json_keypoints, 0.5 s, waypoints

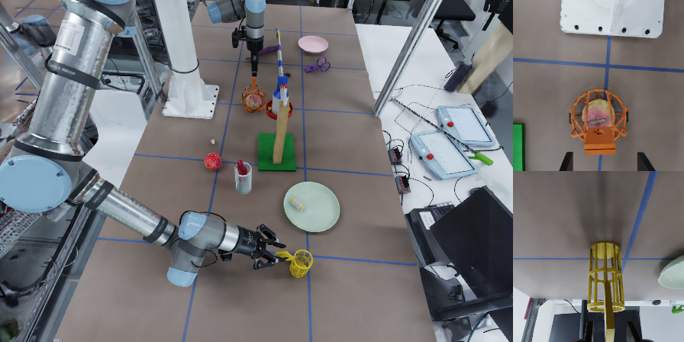R 480 -854 159, 84 -1 -54, 1 100 0, 40. L 334 -17 226, 0 0 -100, -6 100 0, 70. Camera 406 -1129 996, -2 57 -82, 100 7 2
{"right": {"points": [378.8, -852.8, 223.1, 479.6, -883.9, 158.6, 480.5, -824.2, 158.8]}, "left": {"points": [333.5, -17.3, 346.5, 330.9, 27.8, 226.6, 336.4, -61.8, 226.4]}}

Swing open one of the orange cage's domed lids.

{"right": {"points": [377.7, -852.4, 224.4, 478.4, -883.7, 159.9, 479.3, -823.8, 160.1]}, "left": {"points": [333.7, -20.5, 343.3, 331.0, 24.4, 223.3, 336.8, -65.1, 223.2]}}
